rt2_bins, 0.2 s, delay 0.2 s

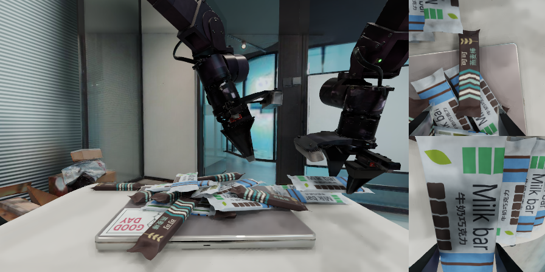R 351 -291 68, 27 1 -96, 96 -2 27, 49. L 328 -88 128, -5 -40 -92, -100 9 1, 62. Camera -34 -11 181, 100 1 -5, 1 -100 0

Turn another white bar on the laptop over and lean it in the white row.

0 129 129 128 128 127 128 237 129 129 128 128 128 128 76
